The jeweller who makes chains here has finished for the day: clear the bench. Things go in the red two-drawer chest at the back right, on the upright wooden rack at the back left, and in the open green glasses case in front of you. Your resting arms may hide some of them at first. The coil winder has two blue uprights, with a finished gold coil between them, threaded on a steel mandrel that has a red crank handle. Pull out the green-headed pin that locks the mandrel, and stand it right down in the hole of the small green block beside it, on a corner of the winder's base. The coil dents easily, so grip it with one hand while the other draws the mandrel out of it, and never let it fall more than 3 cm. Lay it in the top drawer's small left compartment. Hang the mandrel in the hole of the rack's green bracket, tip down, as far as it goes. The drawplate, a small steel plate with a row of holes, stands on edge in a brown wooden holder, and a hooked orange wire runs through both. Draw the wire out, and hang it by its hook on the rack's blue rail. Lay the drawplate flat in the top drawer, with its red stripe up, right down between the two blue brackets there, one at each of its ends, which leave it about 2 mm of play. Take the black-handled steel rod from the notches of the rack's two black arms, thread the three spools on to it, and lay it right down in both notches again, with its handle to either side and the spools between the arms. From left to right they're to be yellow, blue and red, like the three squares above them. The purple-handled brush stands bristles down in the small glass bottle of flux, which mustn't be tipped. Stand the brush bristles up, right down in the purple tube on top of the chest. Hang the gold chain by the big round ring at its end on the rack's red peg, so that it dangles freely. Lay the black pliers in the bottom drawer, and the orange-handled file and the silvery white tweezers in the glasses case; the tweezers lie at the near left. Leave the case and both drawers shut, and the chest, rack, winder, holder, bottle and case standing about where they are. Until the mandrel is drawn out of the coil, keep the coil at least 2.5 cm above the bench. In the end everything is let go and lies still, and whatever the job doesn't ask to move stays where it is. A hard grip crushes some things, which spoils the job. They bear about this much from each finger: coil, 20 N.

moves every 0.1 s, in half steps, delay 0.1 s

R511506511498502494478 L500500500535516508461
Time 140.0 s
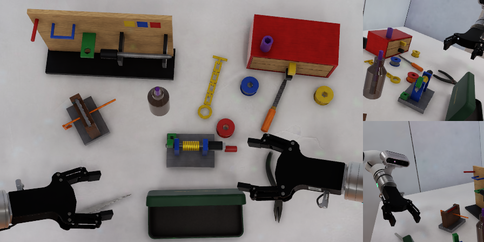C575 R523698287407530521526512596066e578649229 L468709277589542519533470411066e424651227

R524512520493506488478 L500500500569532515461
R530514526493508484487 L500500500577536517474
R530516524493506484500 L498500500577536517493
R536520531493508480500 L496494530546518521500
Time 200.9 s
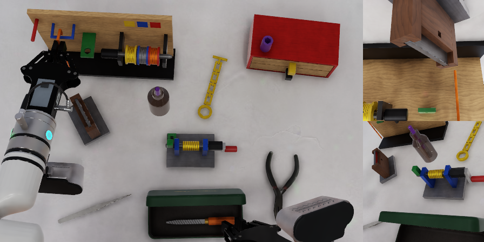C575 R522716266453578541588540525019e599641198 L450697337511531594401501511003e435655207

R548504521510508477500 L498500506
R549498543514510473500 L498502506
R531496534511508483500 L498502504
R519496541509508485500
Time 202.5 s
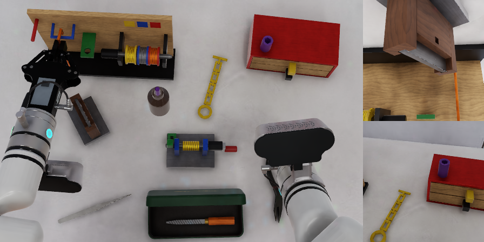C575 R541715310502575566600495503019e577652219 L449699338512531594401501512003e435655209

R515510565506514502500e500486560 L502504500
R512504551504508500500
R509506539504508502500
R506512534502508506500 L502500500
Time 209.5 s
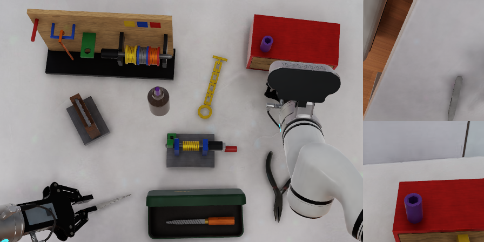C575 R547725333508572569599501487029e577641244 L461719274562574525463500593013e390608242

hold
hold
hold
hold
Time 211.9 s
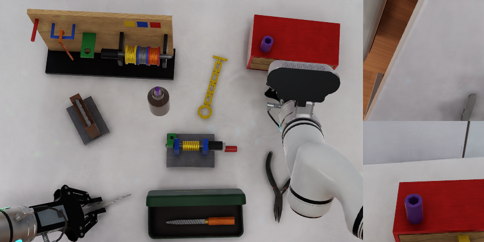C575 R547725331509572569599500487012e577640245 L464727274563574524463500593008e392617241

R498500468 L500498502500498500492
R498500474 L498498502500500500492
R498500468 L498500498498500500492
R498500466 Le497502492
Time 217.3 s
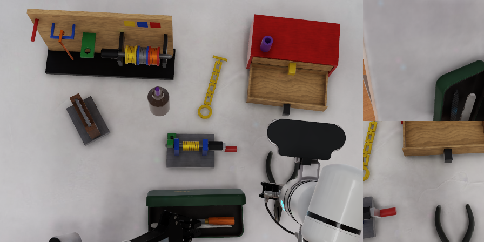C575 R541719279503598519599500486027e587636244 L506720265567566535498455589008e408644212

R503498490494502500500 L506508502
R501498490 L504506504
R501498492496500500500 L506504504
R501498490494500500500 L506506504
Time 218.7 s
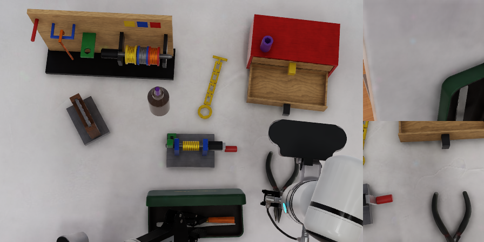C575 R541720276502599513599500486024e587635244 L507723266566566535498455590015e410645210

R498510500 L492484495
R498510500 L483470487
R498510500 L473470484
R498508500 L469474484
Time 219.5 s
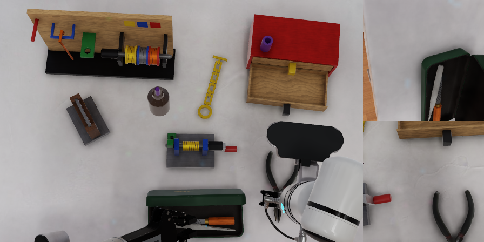C575 R541723276502599513599500486024e587636244 L502705267566569530498462592015e403639216

R500506500 L492474525482500505500
R500508502 L485474545467500508500
R500506500 L493474541482502505500
R498506500 L490494535480502507500
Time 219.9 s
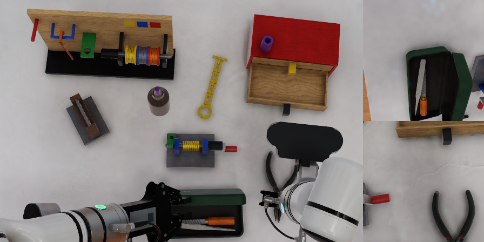C575 R541724276502599513599500486024e587637243 L500701273563575518498478598015e402635233

R498508500 L483508543467500510500
R498510502 L486518563471500510500
R498508500 L491536547473500508500
R498506500 L496528522480498505500
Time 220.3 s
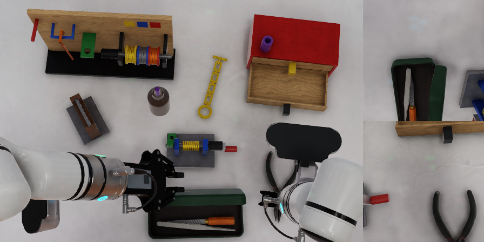C575 R541726276502599513599500486024e586637243 L497706283558582503498498600015e405630246

R498506500 L505516490492500501500
R498506502 L506520468
R498506500 L501524464
R498504500 L502516472
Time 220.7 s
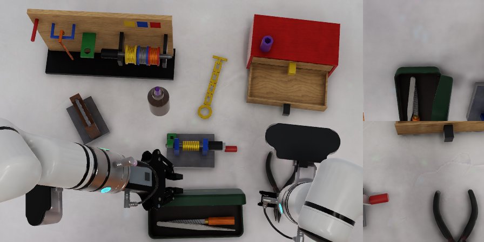C575 R541727276502599513599500485024e586637243 L498710279558582501498500600015e407631247

R500504500 L500512476
L501508480
R500504500 L501506484
L501506486
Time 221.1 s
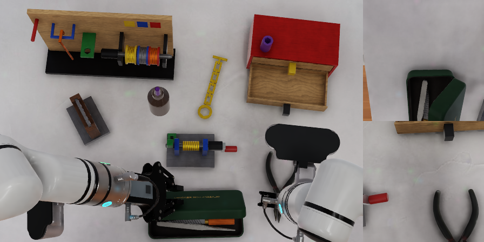C575 R541727276502599513599500486024e586638243 L498711276558582501498500600015e407633245

L501506486
L501504486
R498502500 L501504488
L501506490
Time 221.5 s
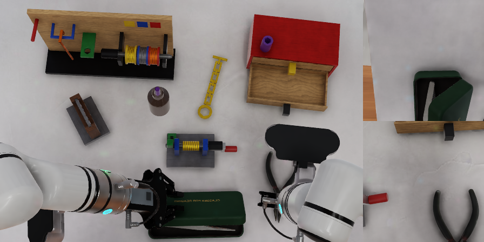C575 R541728276502599513599500486024e586638243 L498712274558582501498500600015e406633244

L499504492
L500502494
hold
hold
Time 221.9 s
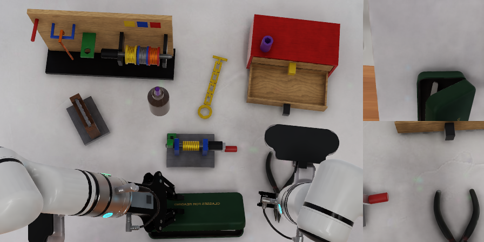C575 R541728276502599513599500486024e586638243 L498712273558582501498500600015e406634243

hold
hold
hold
hold
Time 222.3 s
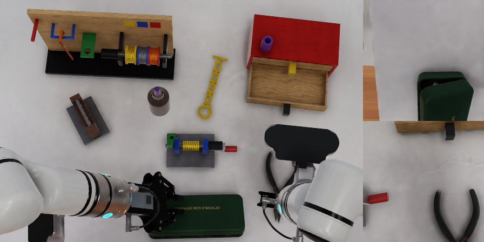C575 R541728276502599513599500486024e586638242 L498712273558582501498500600015e406634243

hold
hold
hold
hold
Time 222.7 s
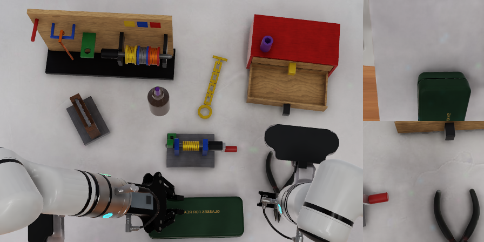C575 R541728276502599513599500486024e586638242 L498712273558582501498500600015e406633243

hold
R500500500500502500476 L492472507500498506500
R500500500500502500476 L485444515503498510500
R500500500500500500487 L480432528509500511500
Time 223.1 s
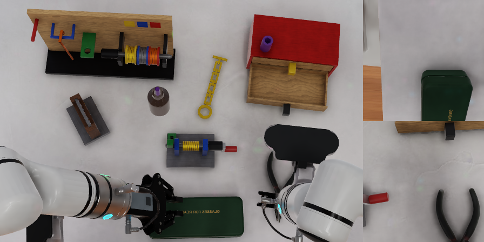C575 R541728276502599513599500485013e586638242 L497707273555583502497500600015e406631246

R500500502500500500488 L461458537512498521500
R500500502500500500488 L447478550514498531500
L463490539512500523500
L465492541514500521500
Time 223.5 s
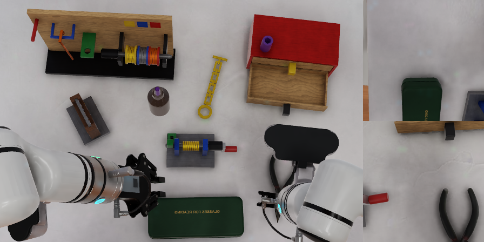C575 R541728276502599513599500485013e586638242 L489701280541591509496492600015e406625253

L451496546514496529500
L465494537512498521500
L469494536512500521500
L453500545514496529500
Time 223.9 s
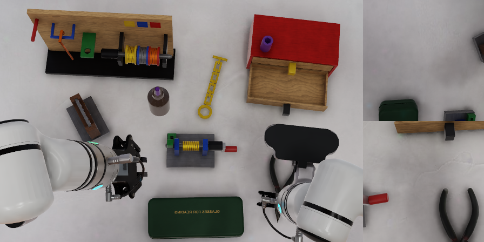C575 R541728276502599513599500485013e586638243 L481700287525595517495484599015e410621259

L469498536512498521500
L468498532509498519500
L453502543512496527500
L467500536512498521500
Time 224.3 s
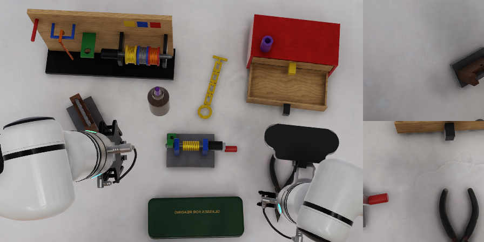C575 R541728276502599513599500485013e586638243 L471701296506596525496475597015e415619263

L472504532511498519500
L463510537512496523500
L467508536510496521500
L478510526507496514500
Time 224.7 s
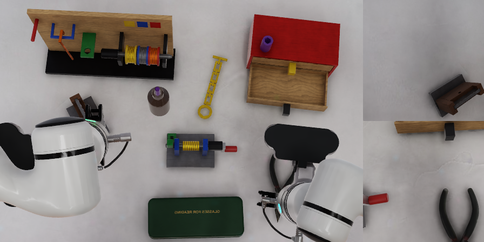C575 R541728276502599513599500485013e586638243 L464703303491594533497467594015e421619267

L483516519507496512500
L485516517507496510500
L489512515505496508500
L491510511504496506500
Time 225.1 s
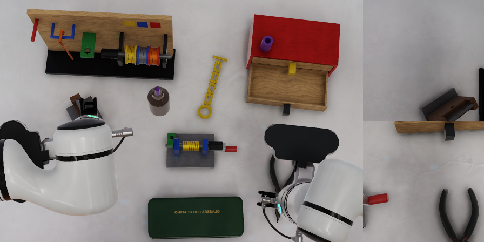C575 R541728276502599513599500485013e586638243 L461706306484592536497463593015e423621267

L493508509
L494506506502500504500
L493506509
L494506506502498504500
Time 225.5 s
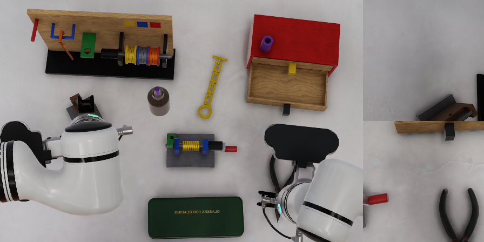C575 R541728276502599513599500485013e586638243 L460707307481591537497462592015e425622267

L495504508
L496504506502498504500
L498502506511458485500
L502500502520418467500
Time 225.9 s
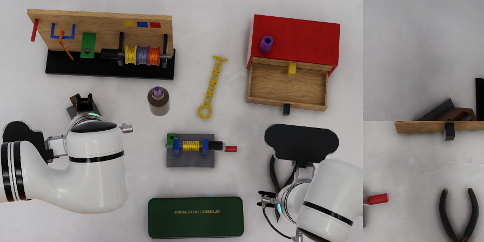C575 R541728276502599513599500485013e586638243 L459708309479590539483458589015e426625266

L500502496521406460500
L500504494521406460500
L500504496521406460500
L500504496521406458500
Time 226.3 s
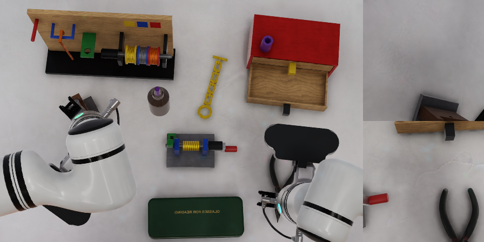C575 R541728276502599513599500485013e586638243 L459707309478590539419461544015e428633260

L500504496521406458500
L500504494519406461500
L502504494519406461500e515522479
L502504494521406458500e509516483
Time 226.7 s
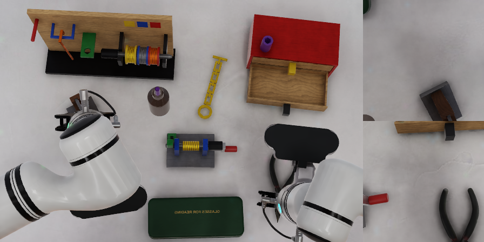C575 R541728276502599513599500485013e586638243 L458708309479590538407493463015e431641253

L500500500512450477500
L500502500502490496500
hold
hold
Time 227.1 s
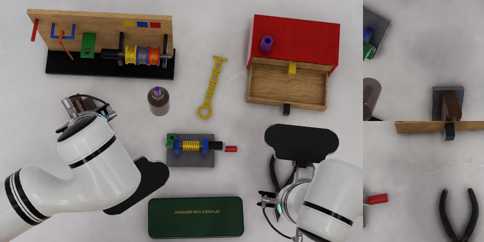C575 R541728276502599513599500485013e586638243 L458708308479590538413500451015e432642252

hold
hold
L500510504
L498518506
L498520504
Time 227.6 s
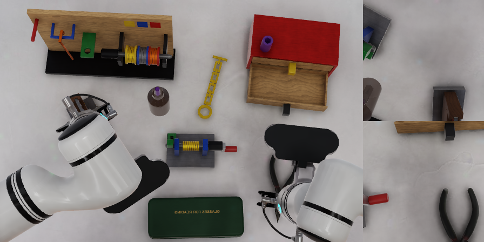C575 R541728276502599513599500485013e586638243 L458710309479590538413500451015e431641253

L498518502e483482517
L498516502e480474526
L493508509
L494508506
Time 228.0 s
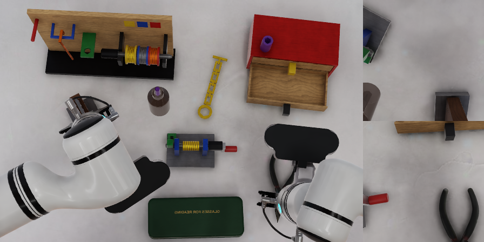C575 R541728276502599513599500485013e586638243 L458713310479590538413500451015e430639255

L498508504
L498510502e491484515
L500508502e489480519
L496500504
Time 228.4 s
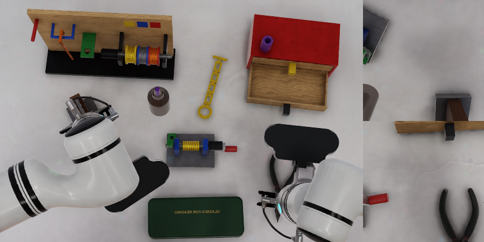C575 R541728276502599513599500485013e586638243 L458715310479590538413500451015e429638256

hold
hold
hold
L500502500500500500485
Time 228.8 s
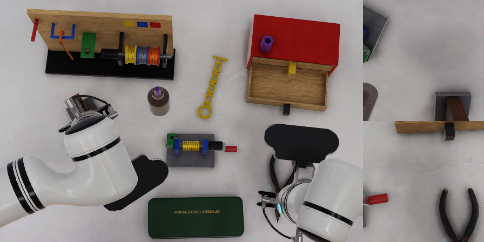C575 R541728276502599513599500485013e586638243 L458715310479590538413500451015e428637257

L500500500500500500485
L500500500500500500494
hold
hold
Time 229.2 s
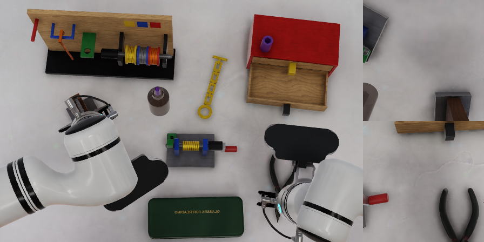C575 R541728276502599513599500485013e586637243 L458715310479590538413500451005e428637257

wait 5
R503464508500498500490
R505428516502494500490
R513438545504486500490
R521468563504480500490
R521478573506482500490
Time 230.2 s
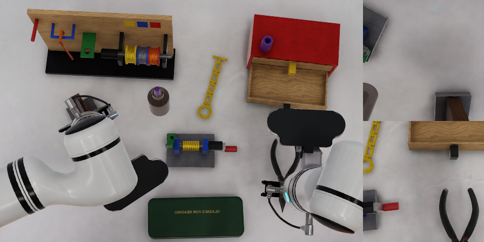C575 R542717285500599515600501497013e588631248 L458715310479590538413500451005e428637257

R511484545504490500490
R511486545504488500490
R514484557504480500490
R519478575506482502490
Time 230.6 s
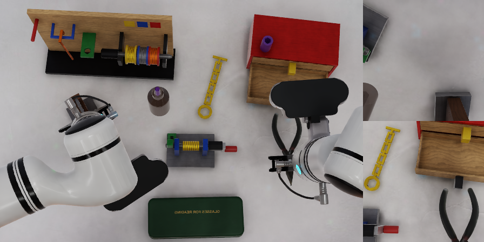C575 R544714294498598517600501508013e589627251 L458715310479590538413500451005e428637257

R511486545504490502490
R505494518503458492490
R500500500501420484490
R502498504503410484490
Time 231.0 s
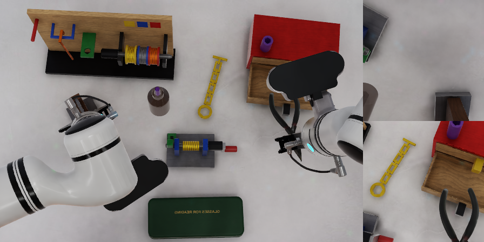C575 R545713300496598518586494550013e590622254 L458715310479590538413500451005e428637257

R506498504505410482490
R506498504505412482490
R500496502503410484490
R508496533505440490490e497488508
